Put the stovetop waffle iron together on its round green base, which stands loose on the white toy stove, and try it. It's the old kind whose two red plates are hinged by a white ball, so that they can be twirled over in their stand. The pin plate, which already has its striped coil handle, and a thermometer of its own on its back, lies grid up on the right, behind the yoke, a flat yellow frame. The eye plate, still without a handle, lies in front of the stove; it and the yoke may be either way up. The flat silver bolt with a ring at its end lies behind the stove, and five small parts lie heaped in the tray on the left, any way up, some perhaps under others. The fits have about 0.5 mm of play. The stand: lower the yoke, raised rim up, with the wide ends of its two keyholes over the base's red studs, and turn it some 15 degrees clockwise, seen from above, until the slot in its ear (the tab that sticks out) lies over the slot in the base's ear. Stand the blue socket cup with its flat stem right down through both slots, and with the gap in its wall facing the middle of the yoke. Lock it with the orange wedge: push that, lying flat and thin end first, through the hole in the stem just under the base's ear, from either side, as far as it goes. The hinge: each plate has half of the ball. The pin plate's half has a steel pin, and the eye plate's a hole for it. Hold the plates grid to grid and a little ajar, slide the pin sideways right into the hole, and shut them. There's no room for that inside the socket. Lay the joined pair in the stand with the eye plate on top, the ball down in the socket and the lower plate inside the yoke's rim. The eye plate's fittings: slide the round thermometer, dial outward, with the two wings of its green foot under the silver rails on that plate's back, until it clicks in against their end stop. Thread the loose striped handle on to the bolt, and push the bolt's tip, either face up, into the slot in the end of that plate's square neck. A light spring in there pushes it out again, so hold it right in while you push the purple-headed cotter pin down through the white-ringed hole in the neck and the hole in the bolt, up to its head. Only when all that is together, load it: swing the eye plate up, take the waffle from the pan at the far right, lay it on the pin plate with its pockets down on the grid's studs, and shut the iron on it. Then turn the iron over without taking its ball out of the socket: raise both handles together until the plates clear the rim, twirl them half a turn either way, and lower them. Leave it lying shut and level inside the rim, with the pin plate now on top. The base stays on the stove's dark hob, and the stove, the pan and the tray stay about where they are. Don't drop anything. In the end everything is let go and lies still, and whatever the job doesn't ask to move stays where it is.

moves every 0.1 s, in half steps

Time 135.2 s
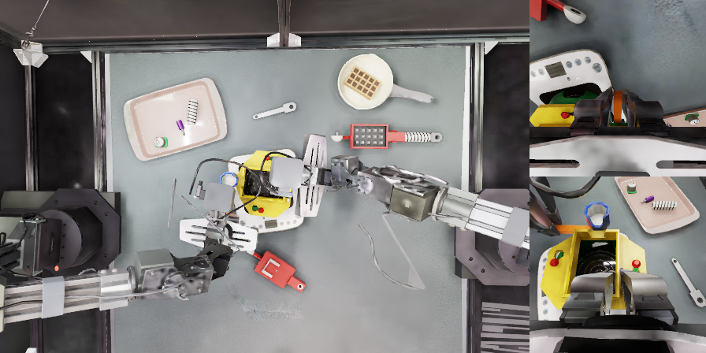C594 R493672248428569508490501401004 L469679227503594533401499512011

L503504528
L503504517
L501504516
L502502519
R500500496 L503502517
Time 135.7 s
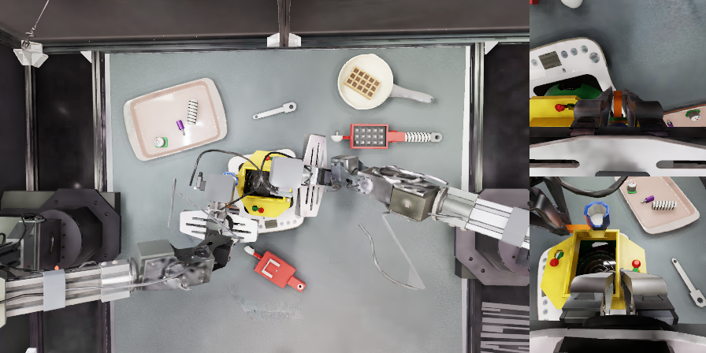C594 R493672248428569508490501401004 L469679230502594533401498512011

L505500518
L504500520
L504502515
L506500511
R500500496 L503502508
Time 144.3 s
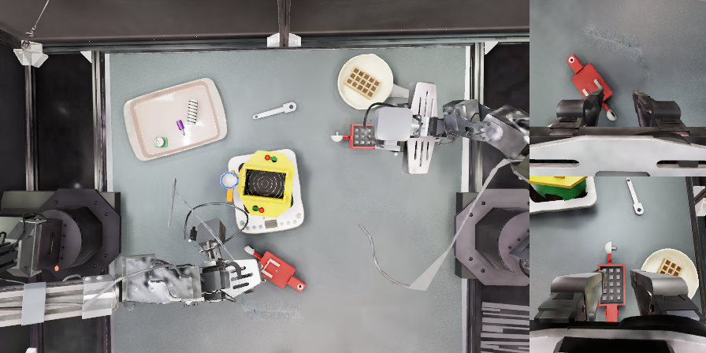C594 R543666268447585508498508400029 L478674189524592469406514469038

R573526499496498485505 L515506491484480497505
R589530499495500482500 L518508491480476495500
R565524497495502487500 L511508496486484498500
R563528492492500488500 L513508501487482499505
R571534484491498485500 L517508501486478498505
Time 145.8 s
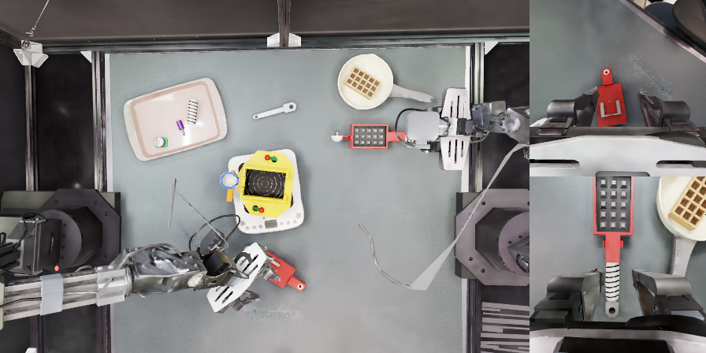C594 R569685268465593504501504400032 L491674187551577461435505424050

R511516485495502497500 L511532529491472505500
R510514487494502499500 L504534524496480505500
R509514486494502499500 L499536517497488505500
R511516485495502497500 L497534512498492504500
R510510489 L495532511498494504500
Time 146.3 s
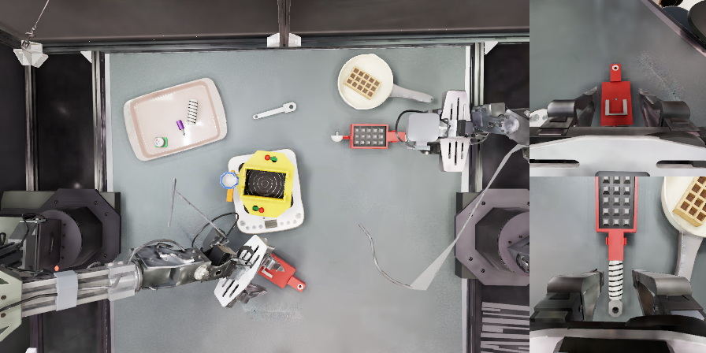C594 R570686266465594502500502400032 L493679189554576464442503419050

R505506494 L495530511499494506500
R503502499 L495528511499492506500
L495528511500494504500
L496522509498494504500
L494516508
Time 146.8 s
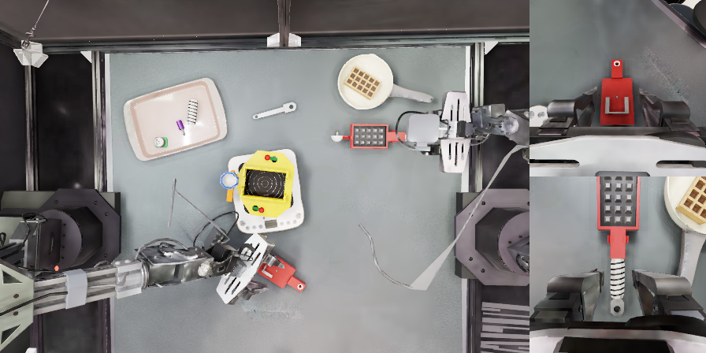C594 R570687266465594502500502400032 L493682190554576465444502417050

L494514508
L494512508
L494512508
L494512508
L495510506
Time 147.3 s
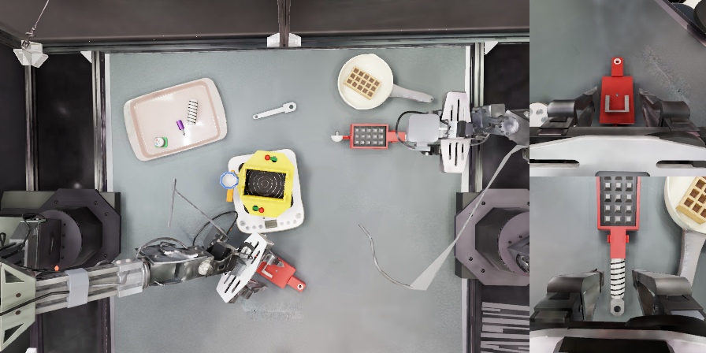C594 R570687266465594502500502400032 L493683190554577465445501417050

L496506505
L498502504
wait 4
R498510499 L498510499
R500520500497500501500 L499516497502502501500
R500524500 L498520499
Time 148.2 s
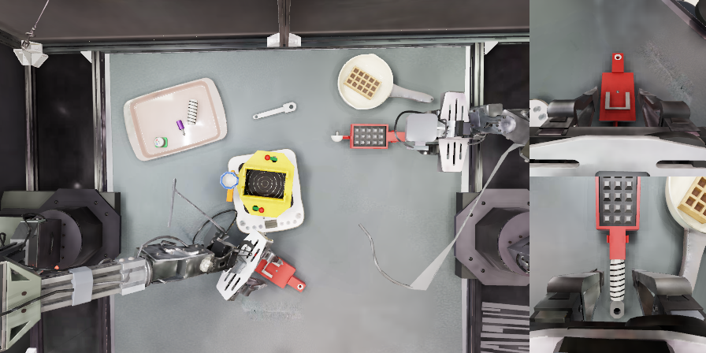C594 R570688266465594501500501400032 L492685191553577465444501417050

R501516498 L499514497
R501514498 L501510498
R502516496 L501510498
R502518496 L499510497
R501520498 L499510497
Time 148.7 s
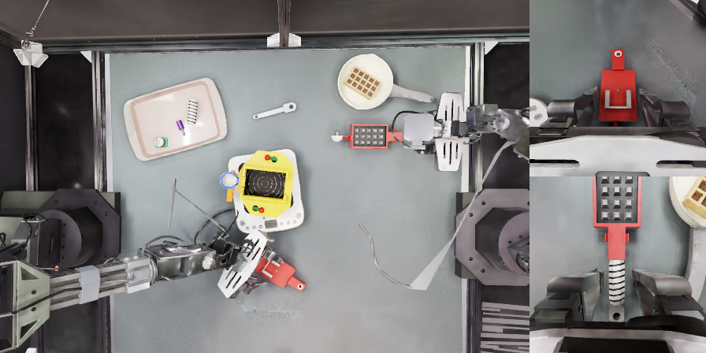C594 R570692266465594501499500400032 L493688191553577466444501417050

R501516498 L501508498
R502510496 L498506499
R502504496
R502504496
R503504495
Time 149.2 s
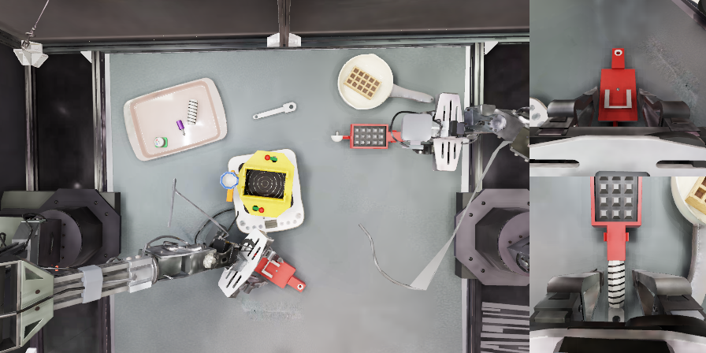C594 R570693266465594501499500400032 L493688191553577466445501417050

R502502496500498500467 L501500498500502500460
R503502499500498500467 L498500499500500500460
R501500498500500500481 L499500497500500500463
R501500498500500500481 L498500499500500500464
R501500498500500500481 L501500498500500500464
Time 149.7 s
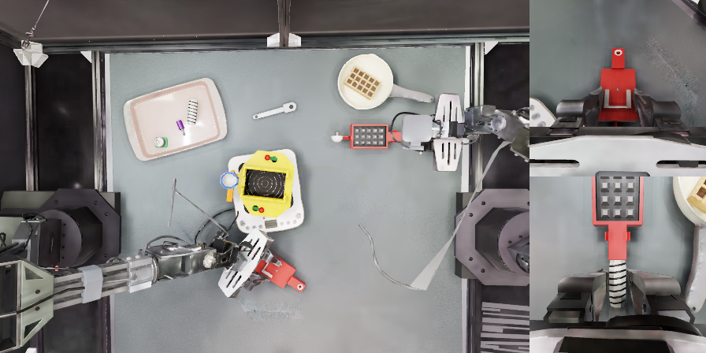C594 R570693266465594501500501400019 L493688191553577466445501417037

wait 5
L501478503499500497490
L502456505
R503474493502498501490 L513422528496494489490
R508450488501496503490 L527394552494490480490
R489424466506482505490 L528388581491484476490
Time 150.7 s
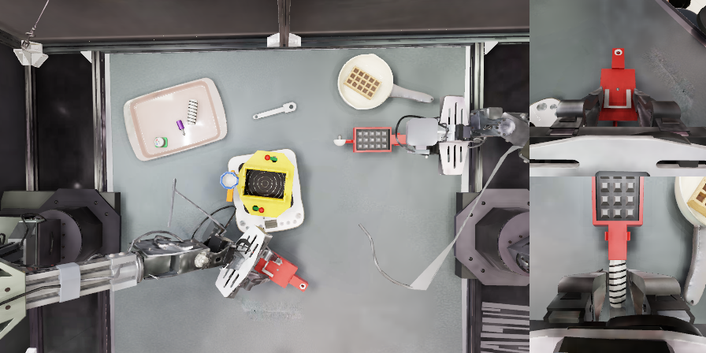C594 R571688264464593500502501400019 L494678196558574466448502415037

R472414445510470507490 L526392596490480478490
R453426439508470506490 L521410589492482483490
R443442443503476503490 L513424581493484486490
R441452451500482500490 L517428574496486485490
R454464475502488501490 L514442551497490488490
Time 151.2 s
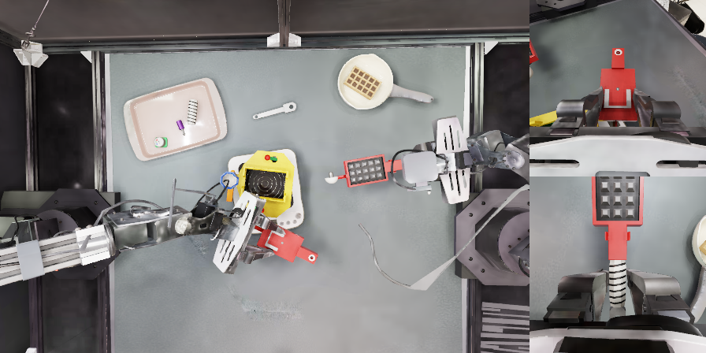C594 R562676251463593495519503402019 L496665213568567471459501409037

R446464479502494501490 L511446553499490488490
R438460478499498497490 L509442561499488488490
R424454469499496497490 L509438577498486486490
R442466478 L508448559499490488490
R441470479501502498490 L505450560498488490490
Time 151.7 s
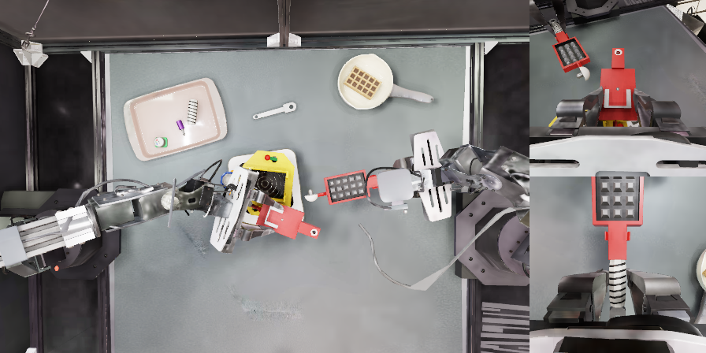C594 R552670244467594493519500402019 L495658225573564475467501406037

R430468479500508496490 L500450566501488489490
R417462470500508496490 L498446581499484488490
R437472480 L500454562500488491490
R433470482502508501490 L497456563500488491490
R425472481501514498490 L493460567500488491490
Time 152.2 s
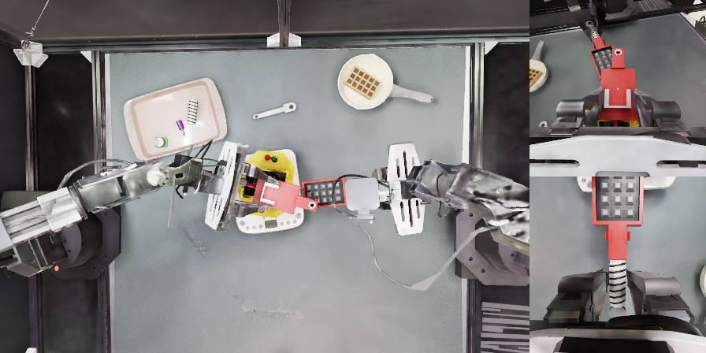C594 R541666239471596494510497401019 L493654238576562481475501403037

R411466472501516498490 L488456583500484491490
R432472480502508501490 L492462565502486492490
R429476487504510502490 L489466548499488493490
R424474493505516503490 L487470538498488495490
R420474492505516504490 L483474541498488495490
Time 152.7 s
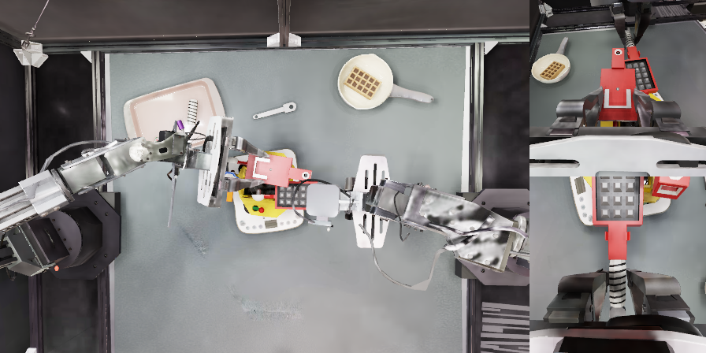C594 R528663235474597498497497400019 L490651249579561488485500401037

R428474489505512504490 L483480536498490495490
R448478494504506506490 L488484521497494497490
R456480504504502506490 L493486501
R459480512504502506490 L497484488
R459480516502504505490 L499486482
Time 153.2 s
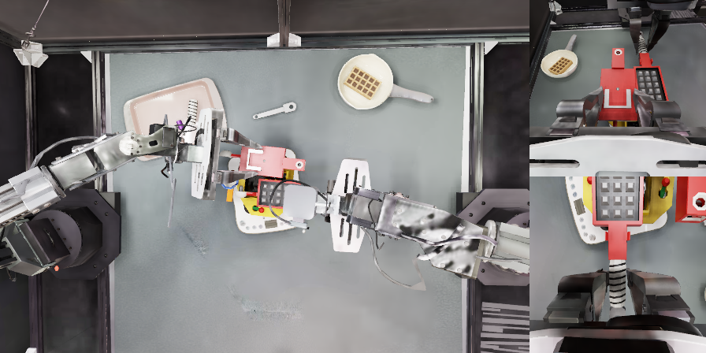C594 R520662235474597501492499400019 L487650251579560490488499401037

R462480515504502506490 L502486481
R465480515503502508490 L502486481
R467480514503502508490 L501486483
R468480516503504508490 L502486486
R470480517503504508490 L502486486
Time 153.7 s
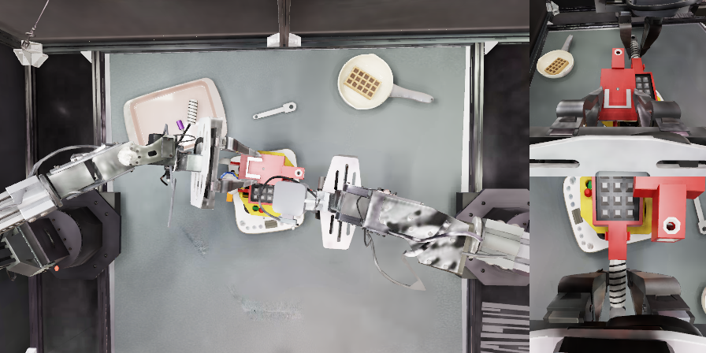C594 R516662236474597501491499400019 L487650248579560490488499401037

R473480516501502507490 L503486488
R477480511502502505490 L503486493
R481480509502502505490 L503488495
R481482507503502508490 L503488499
R482482505503500508490 L503486499
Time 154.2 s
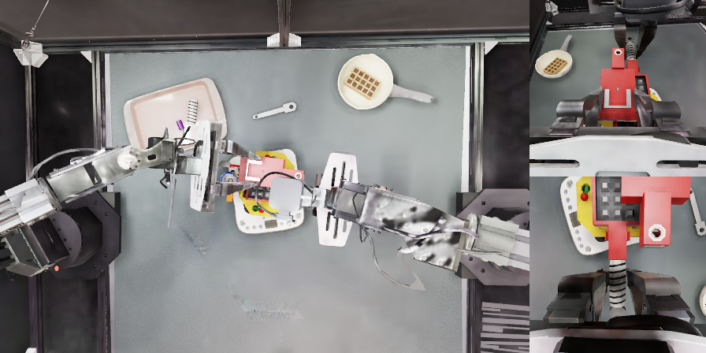C594 R515661237474597502490499400019 L487650247579560490488499401037

R482482505501500507490 L503486497
R485484504 L503490499
R490490502 L502492501
R497496503 L503494499
R499496502 L503496499
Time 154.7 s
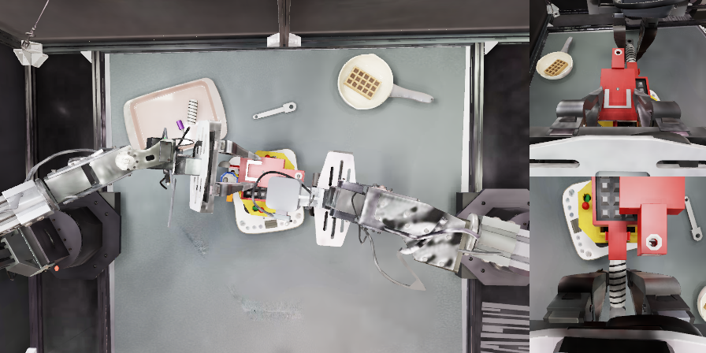C594 R513660238472596502490499401019 L487649247580559490489499401037

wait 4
L503498495
L502496490501498498490
L503496484
L502502481501498498490
L499508484
L496508489
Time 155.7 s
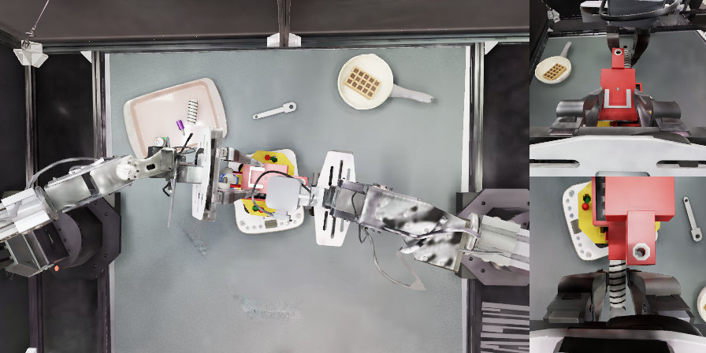C594 R513660238471596502490499401019 L488647244581557491490499401037

L495508496
L495510497
L495510497
L495510497
L496508498
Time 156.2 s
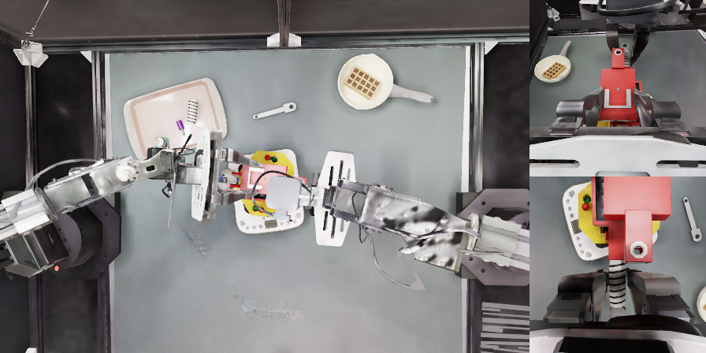C594 R513659238471596502490499401019 L488648243581558491490499401037

L498504499
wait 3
L499502497
L499502493500502500490
L498502490
L499500488
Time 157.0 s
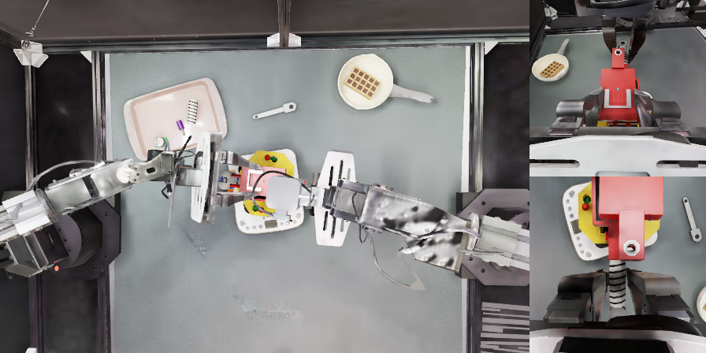C594 R513659238471596502490499401019 L487649242581558491489500401037

L497498488
L497496488
L499496488
L500500487
L500500487
